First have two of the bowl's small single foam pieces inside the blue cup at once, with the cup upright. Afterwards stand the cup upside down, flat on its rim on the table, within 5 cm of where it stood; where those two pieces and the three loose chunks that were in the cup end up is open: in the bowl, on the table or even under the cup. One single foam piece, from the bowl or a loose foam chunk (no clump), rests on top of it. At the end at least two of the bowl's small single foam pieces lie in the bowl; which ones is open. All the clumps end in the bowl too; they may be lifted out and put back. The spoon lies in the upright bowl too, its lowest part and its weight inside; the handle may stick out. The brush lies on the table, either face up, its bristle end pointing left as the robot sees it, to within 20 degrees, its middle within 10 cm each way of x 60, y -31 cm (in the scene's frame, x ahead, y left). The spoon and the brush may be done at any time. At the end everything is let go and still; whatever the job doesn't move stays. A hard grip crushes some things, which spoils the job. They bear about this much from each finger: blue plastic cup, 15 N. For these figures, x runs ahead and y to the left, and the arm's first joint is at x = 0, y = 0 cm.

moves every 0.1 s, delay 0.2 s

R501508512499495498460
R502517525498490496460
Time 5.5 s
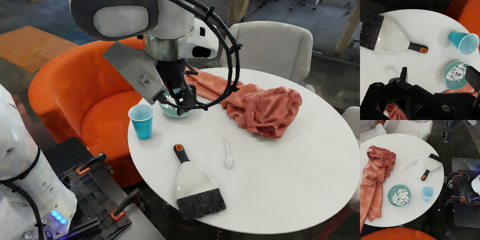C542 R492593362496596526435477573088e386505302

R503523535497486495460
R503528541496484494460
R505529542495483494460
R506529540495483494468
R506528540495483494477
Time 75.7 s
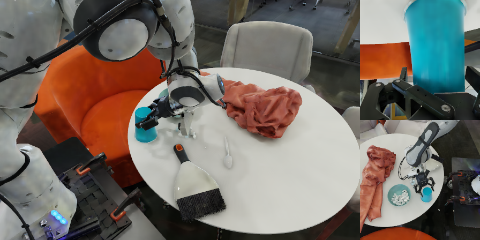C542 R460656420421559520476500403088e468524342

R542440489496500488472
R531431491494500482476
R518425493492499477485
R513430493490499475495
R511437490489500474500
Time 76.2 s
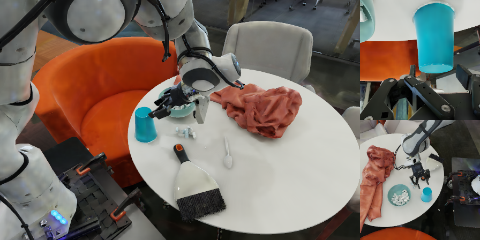C542 R475642419429567520475503403062e461517340

R520453488490502475500
R530466488491502476500
R531480490493503481500
R534498494494503482500
R537512496494503482500
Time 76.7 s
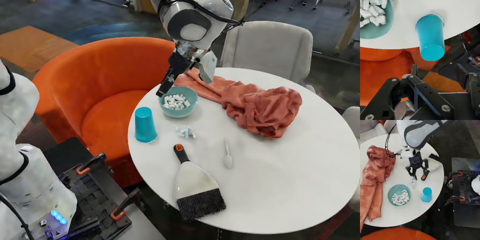C542 R484622418454588512478502403060e437503342

R532516498495502484500
R527526500495502483500
R523531501495503483500
R516530502496503485500
R510529502497503488500
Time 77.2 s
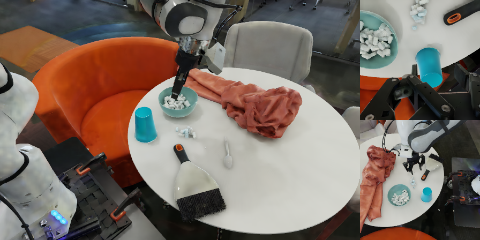C542 R498626416479598505478500402060e435502343

R508526501497503490500
R507523501498503492500
R506520501498503493500
R505517501499503495500
R505514502499503496500
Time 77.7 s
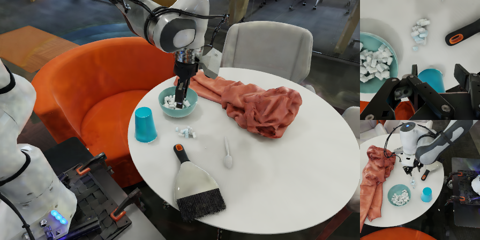C542 R500635416492600502478500402060e437503344

R504513502499503496500
R504512502499503496500
R504513502499503496500
R503511501499503497500
R502508501500503498500
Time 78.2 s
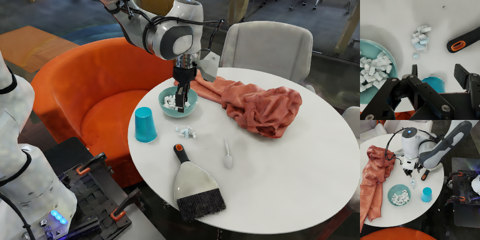C542 R502640416498600500478500402060e439504345

R502505502500503499500
R502504501500503499500
R502503501500503499500
R502503501500503500500
R501503501
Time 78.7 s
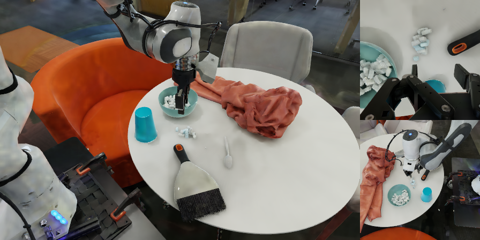C542 R502641416500600500478500402060e440504345

R501502501
R501501502
hold
R501499502
R501499501
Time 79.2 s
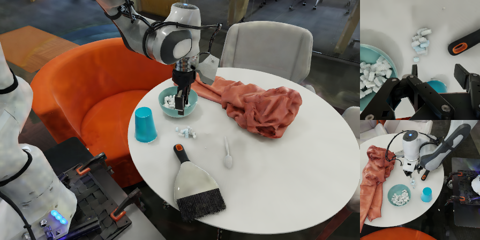C542 R502642416500600500476500403060e441505346

R501499501
R501499501
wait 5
R506514500500494500505
R512527501500489500505
R515536502500486500500
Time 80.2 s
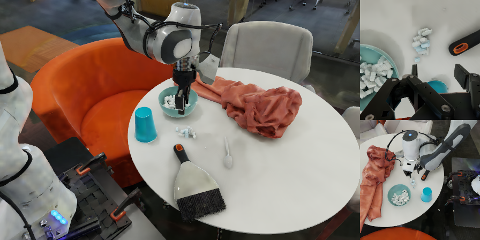C542 R502642416500600500477500403061e443506346

R518544504501483501500
R520547505501481502500
R519544506502482502500
R517542507502484501500
R514538507502487501500
